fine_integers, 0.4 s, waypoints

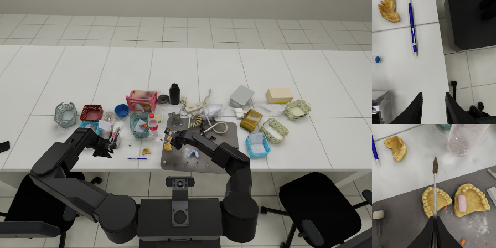R 502 50 81, 22 51 -83, 92 -40 0, 4. L 404 397 120, -6 -41 -91, -99 15 0, 27. Camera -140 4 1212, 57 -3 -82, -2 -100 3
50163,4985,8099,-22880,-15042,-6965,369,40433,39717,11969,18206,-21224,3923,2706

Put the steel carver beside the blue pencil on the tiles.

42375,18753,5811,-20485,-17506,-6057,0,40440,39722,11968,18220,-21212,3911,2896
